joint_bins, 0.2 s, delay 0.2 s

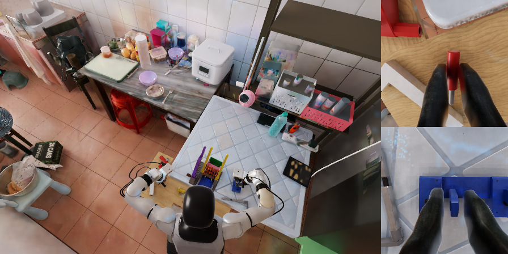R joints -62 -71 67 25 33 5 64, 279 -231 61, 6 41 -91, 97 -23 -4, 20. L joints -82 83 -87 -6 -75 51 -14, 274 209 46, 21 -17 -96, -67 -75 -2, 12. Camera -139 36 1199, 57 3 -82, 8 -100 2

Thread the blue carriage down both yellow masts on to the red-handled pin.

128 128 128 127 128 129 128 0 128 128 128 128 128 128 128 0
